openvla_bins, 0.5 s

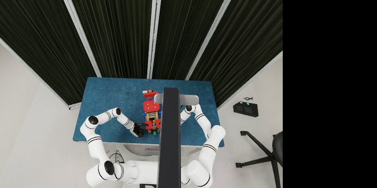R 142 242 1179, -93 -19 32, 7 76 65, 36, tips -9 74 133, -8 132 140, -15 90 84, -33 89 79, -52 94 76. L 50 256 1174, 99 -15 7, 7 74 67, 36, tips -7 64 136, -5 122 143, 5 84 86, 23 85 82, 42 91 79. Camera 1268, 1 -48 -88

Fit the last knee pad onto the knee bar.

127 128 128 129 128 128 156 128 121 129 128 135 129 128 128 128 128 128 128 128 128 128 130 126 127 128 129 127 157 128 122 129 127 135 129 128 128 128 128 128 128 128 128 128
